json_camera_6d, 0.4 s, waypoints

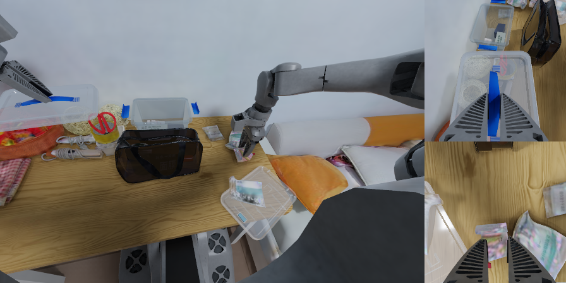R 140 43 774, -14 67 73, -22 -74 64, 41. L -523 -144 535, 21 50 84, 39 74 -54, 23. Base. Head -15 49. Camera 633, 14 -67 -73
{"right": {"position": [0.140, 0.043, 0.774], "rotation": [-0.967, 0.067, -0.248, -0.215, -0.736, 0.642], "gripper": 0.041}, "left": {"position": [-0.523, -0.144, 0.535], "rotation": [0.895, -0.445, 0.039, 0.392, 0.742, -0.543], "gripper": 0.023}, "base": [0.000, 0.000, 0.000], "head": [-0.259, 0.850]}

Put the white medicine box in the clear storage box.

{"right": {"position": [0.136, -0.010, 0.756], "rotation": [-0.965, 0.065, -0.255, -0.212, -0.766, 0.606], "gripper": 0.040}, "left": {"position": [-0.523, -0.144, 0.535], "rotation": [0.895, -0.445, 0.041, 0.393, 0.741, -0.544], "gripper": 0.019}, "base": [0.000, 0.000, 0.000], "head": [-0.259, 0.850]}
